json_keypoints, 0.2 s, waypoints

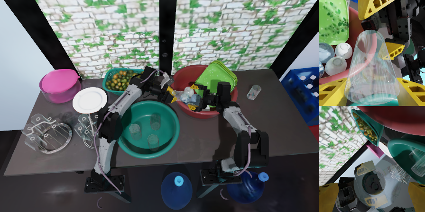R 373 -185 244, 52 79 -32, -68 16 -71, 87. L 382 -91 248, -17 -90 -40, -92 0 40, 55. Camera -197 4 995, 57 -1 -82, -6 -100 -3
{"right": {"points": [310.6, -280.1, 282.4, 409.6, -193.7, 281.8, 336.2, -176.8, 205.4]}, "left": {"points": [402.4, 17.0, 295.9, 347.7, -91.4, 263.5, 416.2, -91.1, 233.3]}}

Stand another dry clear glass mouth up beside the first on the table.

{"right": {"points": [317.4, -268.0, 276.0, 418.1, -184.2, 269.8, 342.6, -166.0, 197.4]}, "left": {"points": [402.4, 17.0, 295.9, 366.5, -91.3, 255.2, 397.6, -91.2, 241.5]}}
